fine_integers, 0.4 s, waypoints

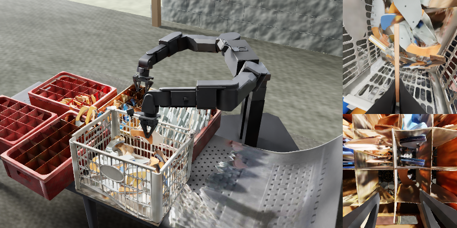R 534 -126 170, 17 30 -94, 83 -56 -3, 60. L 523 477 298, 15 31 -94, -40 -85 -35, 3. Camera 540 1632 1198, -8 -82 -56, -99 10 0
53354,-12621,16973,-25847,-13615,-4402,5953,52262,47676,29815,-27274,6105,-1173,305

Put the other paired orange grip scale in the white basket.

53460,-12815,17139,-25851,-13643,-4447,6032,52152,47770,25905,-27261,6171,-1091,0
